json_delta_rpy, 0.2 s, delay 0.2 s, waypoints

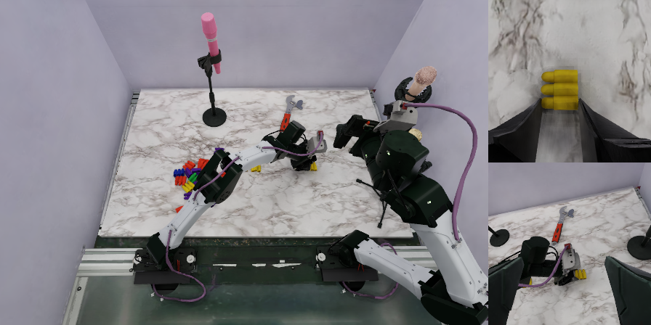R 242 -251 403, 99 -4 -15, -7 -98 -18, 87. L 357 -221 27, 2 -81 -58, -100 -3 0, 36. Camera -174 46 947, 51 -1 -86, -1 -100 0

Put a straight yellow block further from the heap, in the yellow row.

{"right": {"position": {"x": -0.1, "y": -0.1, "z": 0.2}, "rotation": {"roll": 0.0, "pitch": -0.1, "yaw": 0.0}}, "left": {"position": {"x": 0.7, "y": 0.5, "z": 0.9}, "rotation": {"roll": 0.0, "pitch": -0.1, "yaw": 0.2}, "grip": 0.24}}
